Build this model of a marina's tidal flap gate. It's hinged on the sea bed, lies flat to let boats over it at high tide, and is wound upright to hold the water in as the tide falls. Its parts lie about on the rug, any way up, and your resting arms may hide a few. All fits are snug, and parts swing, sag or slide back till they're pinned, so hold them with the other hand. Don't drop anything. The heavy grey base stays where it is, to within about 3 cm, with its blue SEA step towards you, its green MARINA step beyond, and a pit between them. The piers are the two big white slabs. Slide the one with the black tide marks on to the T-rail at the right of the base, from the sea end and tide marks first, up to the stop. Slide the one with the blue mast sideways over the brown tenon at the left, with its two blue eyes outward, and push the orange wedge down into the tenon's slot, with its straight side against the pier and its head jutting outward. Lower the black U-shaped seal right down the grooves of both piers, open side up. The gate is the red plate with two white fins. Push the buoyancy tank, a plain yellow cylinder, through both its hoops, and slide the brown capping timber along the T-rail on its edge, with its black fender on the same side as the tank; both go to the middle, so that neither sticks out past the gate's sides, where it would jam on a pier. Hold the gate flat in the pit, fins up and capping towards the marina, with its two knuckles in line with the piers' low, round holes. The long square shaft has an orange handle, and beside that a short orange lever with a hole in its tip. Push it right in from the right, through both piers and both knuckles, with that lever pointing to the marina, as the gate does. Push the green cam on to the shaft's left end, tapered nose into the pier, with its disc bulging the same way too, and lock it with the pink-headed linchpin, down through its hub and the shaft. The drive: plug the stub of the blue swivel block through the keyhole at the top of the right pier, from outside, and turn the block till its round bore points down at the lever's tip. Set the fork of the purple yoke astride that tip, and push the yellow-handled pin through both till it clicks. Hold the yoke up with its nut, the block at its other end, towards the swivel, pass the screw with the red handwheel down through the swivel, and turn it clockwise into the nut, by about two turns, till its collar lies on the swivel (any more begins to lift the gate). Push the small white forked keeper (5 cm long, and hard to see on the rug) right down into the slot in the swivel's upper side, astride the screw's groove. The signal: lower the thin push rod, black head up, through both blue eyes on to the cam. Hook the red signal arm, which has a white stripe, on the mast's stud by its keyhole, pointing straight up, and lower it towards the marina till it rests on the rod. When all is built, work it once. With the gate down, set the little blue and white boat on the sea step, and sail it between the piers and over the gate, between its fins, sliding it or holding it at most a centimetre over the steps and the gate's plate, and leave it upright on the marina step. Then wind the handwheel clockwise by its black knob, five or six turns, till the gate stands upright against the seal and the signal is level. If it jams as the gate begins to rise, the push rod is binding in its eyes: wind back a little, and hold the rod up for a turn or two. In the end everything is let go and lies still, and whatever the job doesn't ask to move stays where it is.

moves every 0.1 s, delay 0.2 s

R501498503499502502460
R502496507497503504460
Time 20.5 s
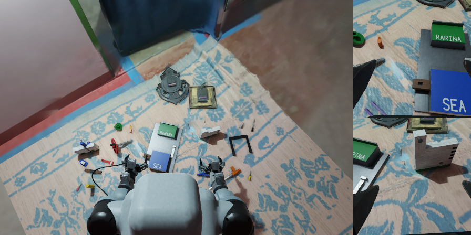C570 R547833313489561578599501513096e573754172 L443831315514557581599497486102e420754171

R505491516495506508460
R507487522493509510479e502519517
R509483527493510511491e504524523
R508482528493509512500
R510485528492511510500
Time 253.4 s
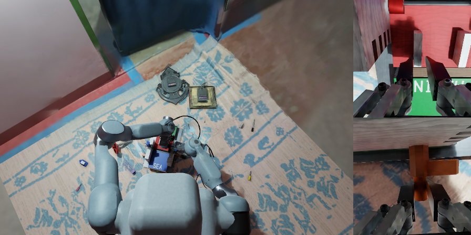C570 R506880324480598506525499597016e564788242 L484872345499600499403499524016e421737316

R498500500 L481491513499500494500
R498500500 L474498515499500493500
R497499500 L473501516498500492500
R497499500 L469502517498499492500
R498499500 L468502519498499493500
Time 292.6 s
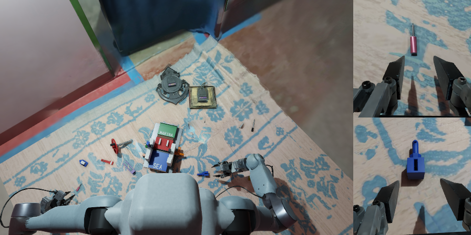C570 R557876295430571492488499599054e608765232 L336875262527586543586499449036e359731233

L499515508500498501491
L498514509
L497512508500499502500
L496507505
L498506504e503506494
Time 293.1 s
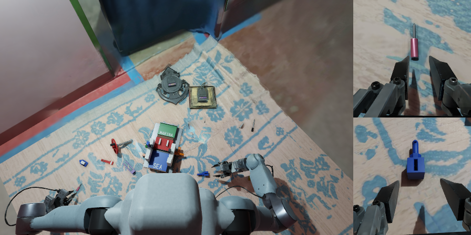C570 R557876295430571492488499599054e608765232 L337882265525586544587499451024e361736233

L498506503e503507493
L498505505
L497505503
L498503502
L498504502
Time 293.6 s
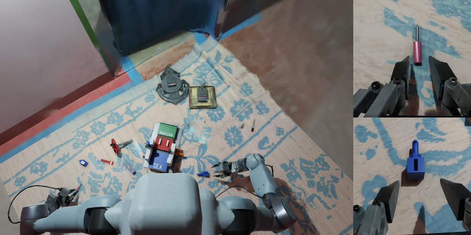C570 R557876295430571492488499599054e608765232 L337884267525586544587500452024e362739232

L498505503
L499503503
L497500501
L497500500e500500495
L497500500e500500495
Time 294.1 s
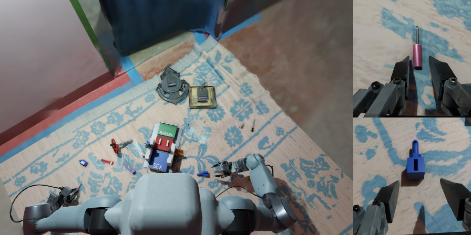C570 R557876295430571492488499599054e608765232 L338886268525586544587500451024e363741232

L497499500
L497500499
L497500499
L497500499
L497500499
L497500499
L498499500
L498499500
L498500500
L498500499
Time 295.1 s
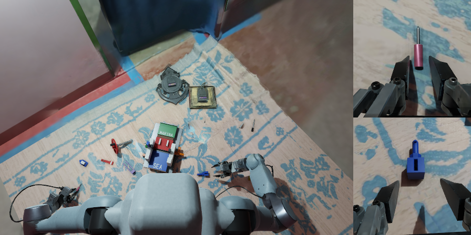C570 R557876295430571492488499599054e608765232 L338886268525586544587500451024e364742231

L497500499
L497500499
L497500499
L498500499
L498500500
L498500500
L498500499
L498500499
L498500500
L498500500
L498500499
L498500499
L498501500
L498502500
L497503500
L497502500
L496502500
L497502500
L497502500
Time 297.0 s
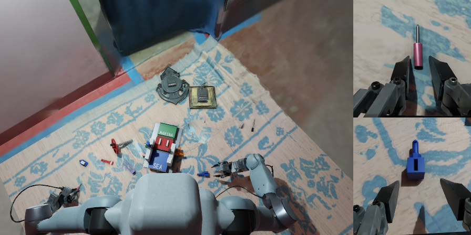C570 R557876295430571492488499599054e608765232 L337887268525586544588500452024e364743231

L497502500
L500500500
L500500500500500500500
hold
hold
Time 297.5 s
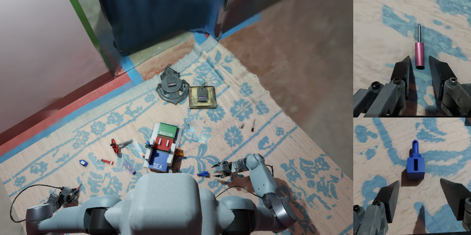C570 R557876295430571492488499599054e608765232 L338888268525586544587499451024e365744231

L497500500
L495499501499499501500
L496499501499499501476
L497499501500499501476
L500500500500500500486
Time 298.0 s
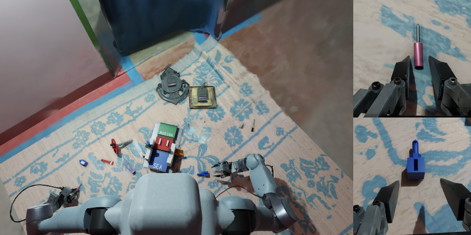C570 R557876295430571492488499599054e608765232 L337887268524587544588500452012e365744231

L500500499500500500490
L499500499500500500490
L499500499500500500490
hold
hold
hold
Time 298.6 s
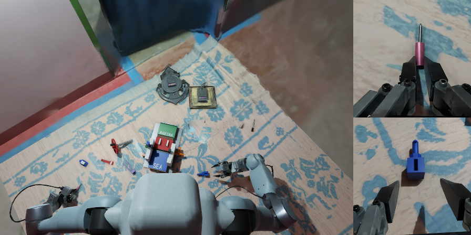C570 R557876295430571492488499599054e607765232 L337887268525586544588500452010e364744231

hold
R496504499499501500487
R492508498499501500487
R486512497499502500491
R484513497
R487510497
R490508497
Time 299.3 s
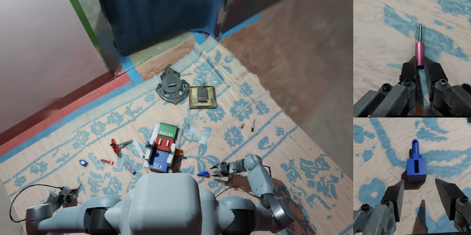C570 R552880294430571493490500600042e605767232 L337887268525586544588500452010e364744231

R492508499
R493506500
R494505500
R495505501
R493505501
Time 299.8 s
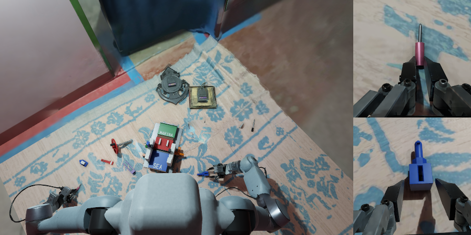C570 R549884292430571493490501600042e603769232 L337887268524586544588500452010e364744231

R494503501
R495503500
R495504501
R496502501
R497500501
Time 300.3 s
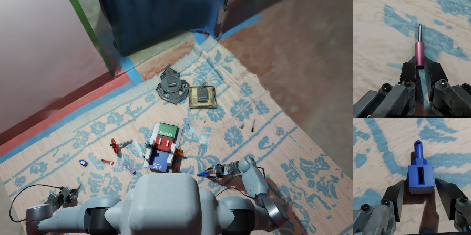C570 R547886292430571492490501600042e602770233 L337887268524586544588500452010e364744231

R499499501500501500460
R499499501500501500460
R499499501500500500471
R499499501501500500473
R499500501501500501473
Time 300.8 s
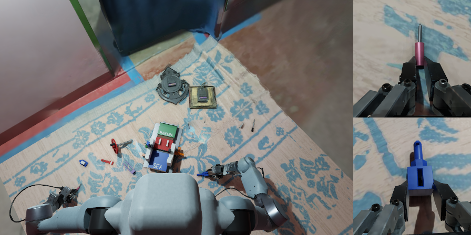C570 R547886292430571493491501600028e601771233 L337887268524586544588500452010e364744231

R500500501500500501473e503498503
Re503498503
hold
hold
hold
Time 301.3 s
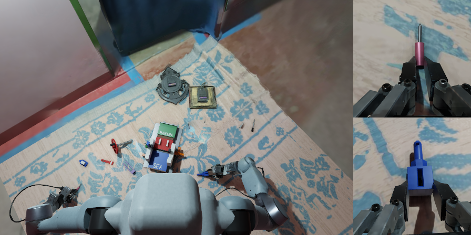C570 R547886292430571493491501600028e602770233 L337887268524586544588500452010e364743231

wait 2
R499494501
R499490500
R494480501502501500490 L500495500
R490473503505502499490 L500490500
R477467507510505500490 L505478500499502501490
R467466510513507500490 L513470498498504502490
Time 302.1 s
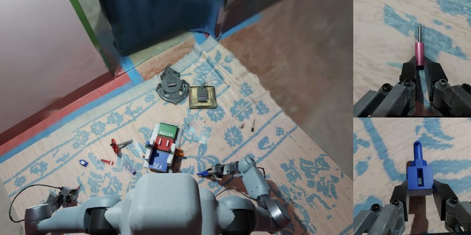C570 R545879293430572497493498600028e605767228 L336885268524587544588500452010e362737232

R459465508514507500490 L527464495495509503490
R458464511516508500490 L541463491493513504490e485434513
R457464511517508500490 L547460494494515504490e490434517
R456464510516509500490 L548459496494516504490
R457465510515509500490 L542458501495516505490
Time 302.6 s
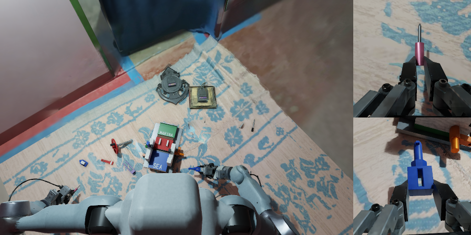C570 R528864300434570527508472595028e606761212 L344867265521593531577504437010e355710237

R459466511515508500490 L539457507497516506490
R467475508510505501490 L532461510499514505490
R474484503505503501490 L528466512500513504490e510461522
R483490504504503500490 L522471510500511504490e510467522
R485494502 L521476513501513505490
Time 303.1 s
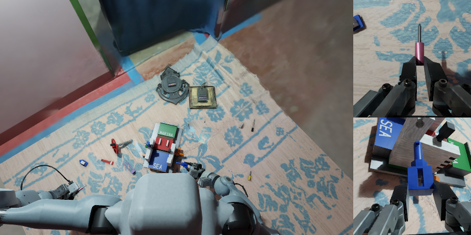C570 R511851305439563549519452586028e599761200 L357846268515597521557509418010e357685245

R489498501 L521479517502516506490
R495499501 L518492525503517506490
R498499501 L513505530504517506490
L510512533505517506490
L508514532505516507490
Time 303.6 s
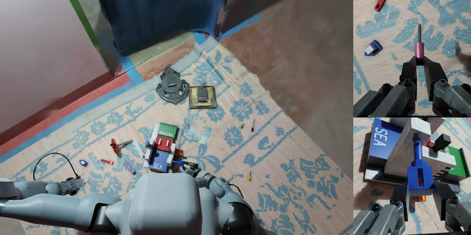C570 R507850305439561551521451584028e596763199 L364841279508598520526518405010e359678250

L506513534506516507490
L508512535507516506490
L508509537507516505490
L510506536507515504490
L505502526505509503490
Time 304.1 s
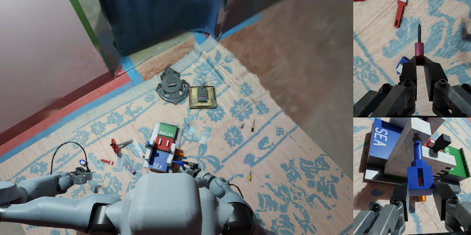C570 R507850305439561551521451585028e596763199 L367847294504596527496527404010e356687246

L507502524505509503490
L509503531506513504490
L509502525505509502490
L509499527506509503490
L513500531507513504490
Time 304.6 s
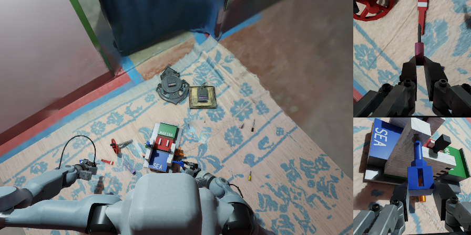C570 R507850305439561551521451585028e596763199 L371848309504593536473536411010e354698242

L512499526506509502490
L511497524506509501490
L513497525506511502490
L513497525505509502490
L507498516503505501490
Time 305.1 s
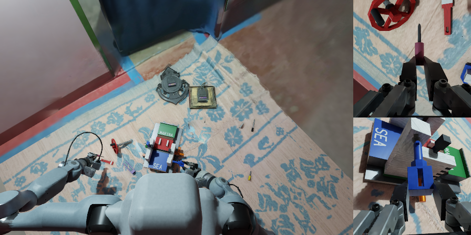C570 R507850305439561551521451585028e596763199 L377848320507590544455542421010e354705238

L506497513503505500490
L507498512503506501490
L507498514504505500490
L506498511503504500490
L504498509502503501490
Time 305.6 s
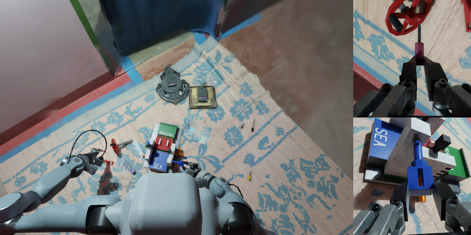C570 R507850305439561551521451585028e596763199 L381848327511587547447545428010e354711237

L505498509502503500490
L506498508502503500490
L504498509502503500490
L504498508502503500490
L502498505
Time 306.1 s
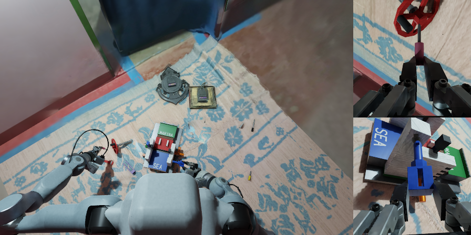C570 R507850305439561551521451585028e596763199 L383847330512586549442547433010e355714236

L502498503
L502498502
L502499502
L502499502
L502498502
L501498502
L501499502
L502499502
L501498502
L501499501
L502499501
L502499502
L501499502
L501499501
hold
hold
L501499501
L501499501
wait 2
L511497512503506501490
L521494523507513502490
L516495518505509501490
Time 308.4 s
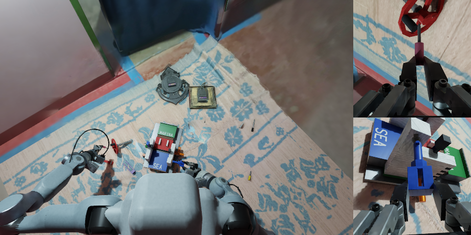C570 R507850305439561551521451585028e596763199 L386846334515584552436548440010e355717236

L515495517505509501490
L522494520507514502490
L518495515505509500490
L516495515505509500490
L522494519507514502490
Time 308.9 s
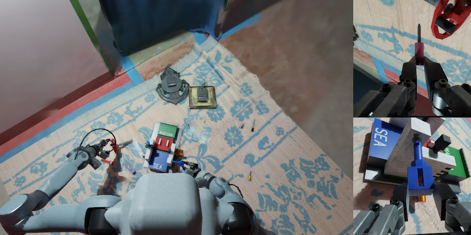C570 R507850305439561551521451585028e596763199 L395843343523580556426552457010e357724236

L517495515505509501490
L517495516505509500490
L523495519507514501490
L517496515505509500490
L516499512505509501490
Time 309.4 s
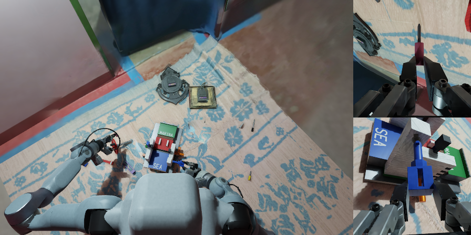C570 R507850305439561551521451585028e596763199 L406841351535574558418554482010e359730237

L524502511507515502490
L530504510507517500490
L527508508506516500490
L526510507506516501490
L527510507507517501490
